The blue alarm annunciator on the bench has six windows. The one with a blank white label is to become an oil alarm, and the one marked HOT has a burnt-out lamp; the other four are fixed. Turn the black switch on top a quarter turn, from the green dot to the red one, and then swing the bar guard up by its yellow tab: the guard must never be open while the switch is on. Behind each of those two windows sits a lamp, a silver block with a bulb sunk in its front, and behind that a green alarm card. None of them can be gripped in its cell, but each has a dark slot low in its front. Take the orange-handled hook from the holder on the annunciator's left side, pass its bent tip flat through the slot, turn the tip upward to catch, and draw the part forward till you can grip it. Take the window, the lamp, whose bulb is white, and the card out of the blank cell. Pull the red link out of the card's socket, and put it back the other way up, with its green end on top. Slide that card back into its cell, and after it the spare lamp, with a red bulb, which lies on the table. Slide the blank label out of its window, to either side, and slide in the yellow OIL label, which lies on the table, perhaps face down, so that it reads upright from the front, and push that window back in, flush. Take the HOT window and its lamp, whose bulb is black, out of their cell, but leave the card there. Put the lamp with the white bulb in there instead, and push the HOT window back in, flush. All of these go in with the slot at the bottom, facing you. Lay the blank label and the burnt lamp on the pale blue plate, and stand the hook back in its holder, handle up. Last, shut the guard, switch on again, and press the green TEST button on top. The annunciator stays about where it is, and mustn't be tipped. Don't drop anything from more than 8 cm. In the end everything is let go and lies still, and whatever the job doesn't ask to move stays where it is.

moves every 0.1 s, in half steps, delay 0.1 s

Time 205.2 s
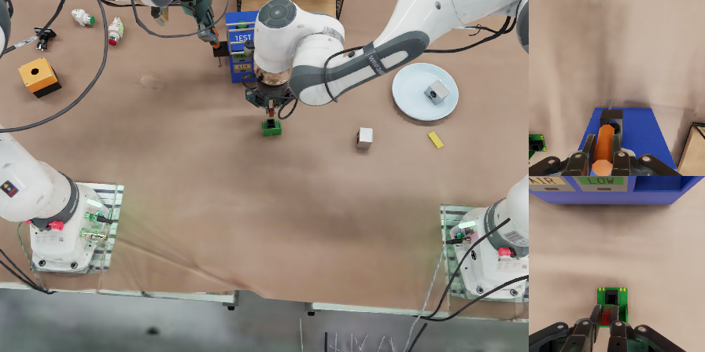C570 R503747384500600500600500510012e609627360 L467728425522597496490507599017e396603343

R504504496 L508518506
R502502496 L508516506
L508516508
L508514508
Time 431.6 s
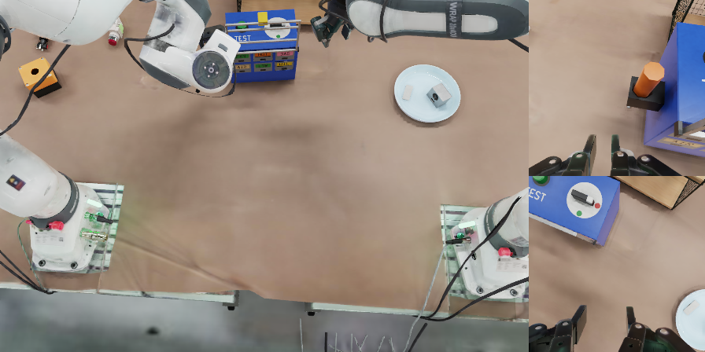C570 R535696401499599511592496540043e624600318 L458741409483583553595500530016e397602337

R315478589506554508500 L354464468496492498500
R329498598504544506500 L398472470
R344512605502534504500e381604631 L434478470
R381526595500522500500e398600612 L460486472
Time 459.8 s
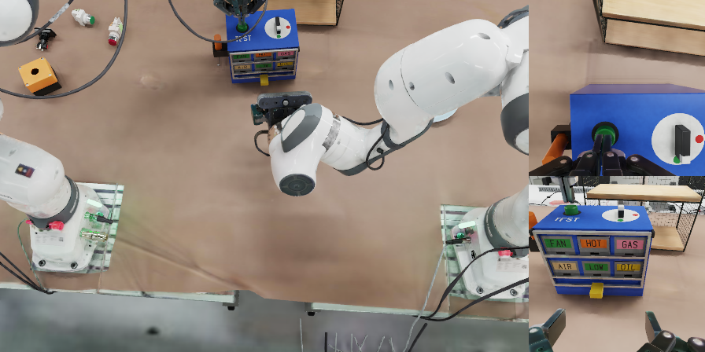C570 R508740391494550586600499507082e590616325 L484722433501600500599499510000e400611359

hold
L498504498
L498506500
L498512500
L498516502500502502500
L500520502
L502524504
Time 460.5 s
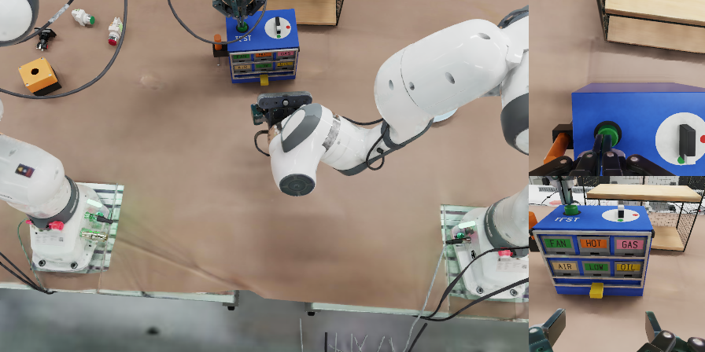C570 R508740391494550586600499507082e590616325 L484723433500600499599500510000e400611359

L504524508
L507526510
L507522510
L507522510
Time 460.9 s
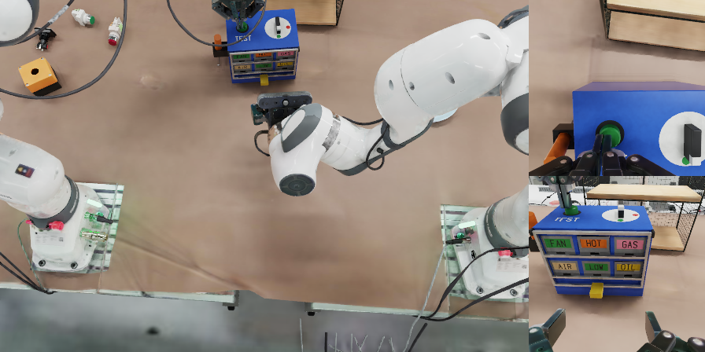C570 R508740391494550586600499507082e590616325 L483724432500600499599500510000e400611359

L507522510
L507520510
L507520510
L507520510
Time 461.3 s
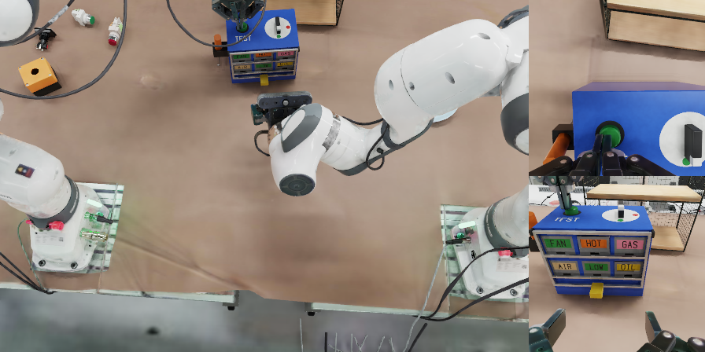C570 R508740391494550586600499507082e590616325 L483725432500600499599500510000e401611359

L507518510
L507514510
L507514510
L507514510
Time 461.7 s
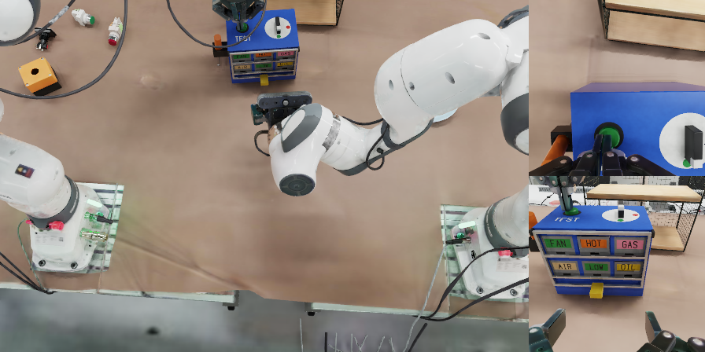C570 R508740391494550586600500507082e590616325 L483725432500600500600500510000e401612359

L506514508
L506514508
L507506510
L506498508
L502476506
L498454504
L478428493500500500540
L455404479500500500540
L419388455498500502540
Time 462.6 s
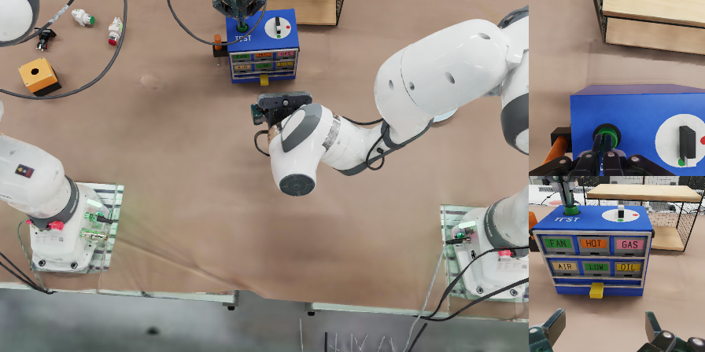C570 R508740391494550586600500507082e590616325 L484723434500600501600499509007e400610357

L390378432498500502540
L379390421498498502540
L381404417498498502540
L408430429498498502536
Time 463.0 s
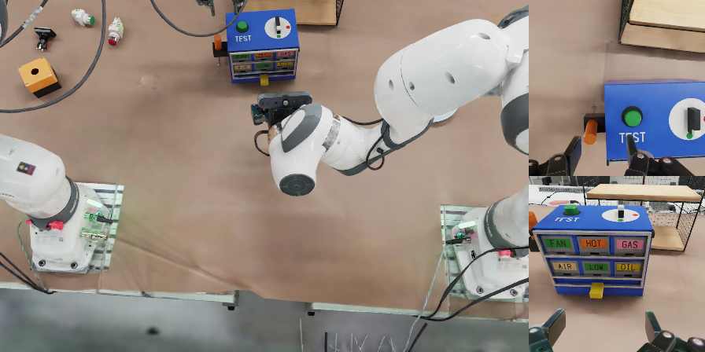C570 R508740391494550586600500507082e590616325 L473709430501600501600499508052e394604346

L435452444498498502525
L462472460496498500514
L478482469
L487486477
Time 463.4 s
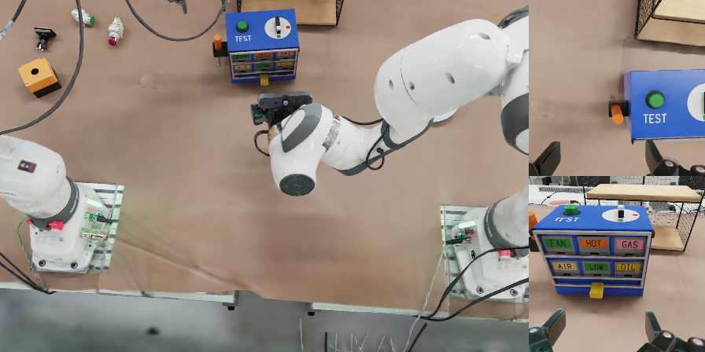C570 R508740391494550586600500507082e590616325 L464703424500600502600500508082e390600335

L489484481
L491482482
L491482482
L491482484
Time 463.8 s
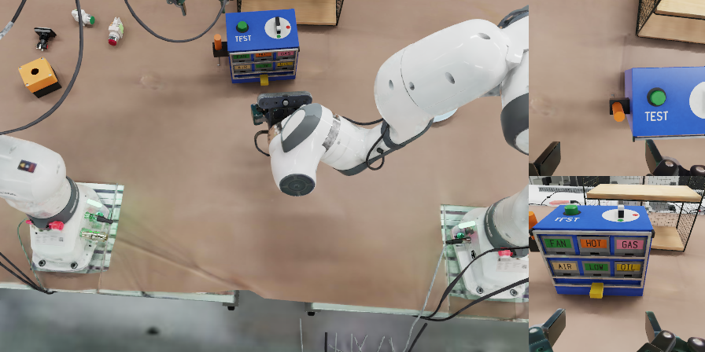C570 R508740391494550586600500507082e590616325 L464704423500600501600500508082e390600334

L491482488
L495488490
L498494494
L500502496
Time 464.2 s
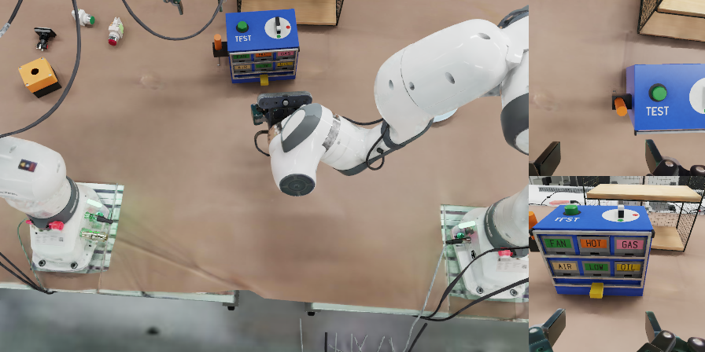C570 R508740391494550586600500507082e590616325 L463701422500600500600500509082e390599332

L500506500
L502506502
L502504504
L504502504
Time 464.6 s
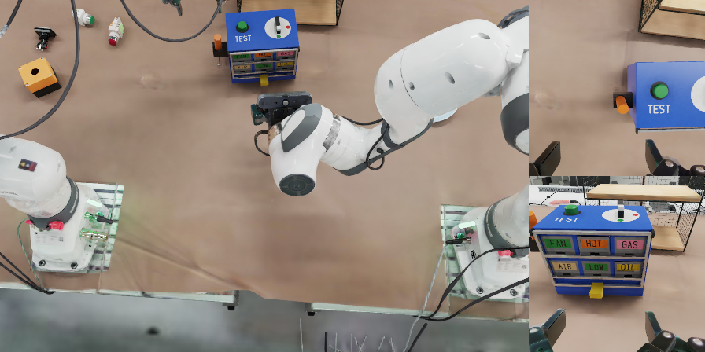C570 R508740391494550586600500507082e590616325 L462701421500600499600500509082e389599332

L504502504
L504502504
L504502504
L504502504
L504502504
L504502504
L504502504
L504502504
L504502504
L504502504
L504502502
L504502502
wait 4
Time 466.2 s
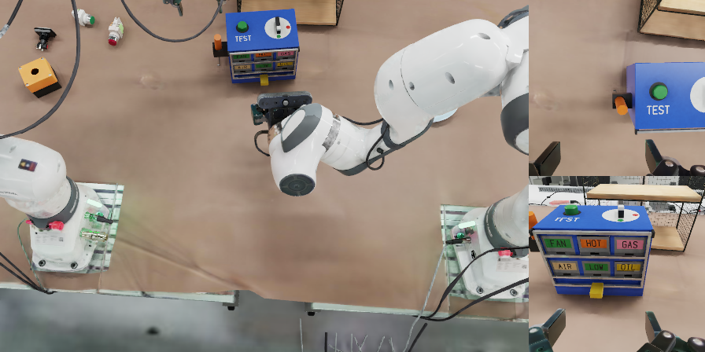C570 R508740391494550586600500507082e590616325 L462702421500600500600500509082e389599332

hold
hold
hold
hold
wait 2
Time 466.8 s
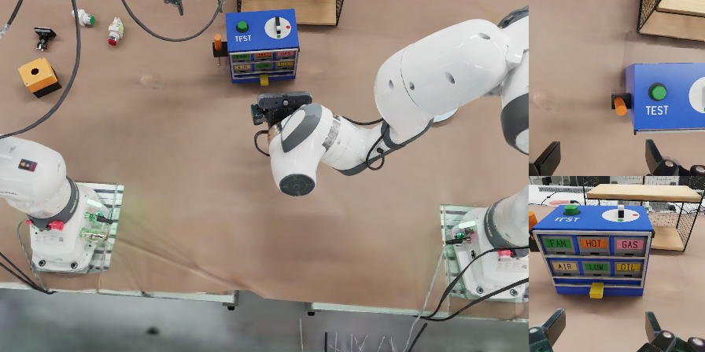C570 R508740391494550586600500507082e590616325 L463701422501600500600499509082e390599332

done
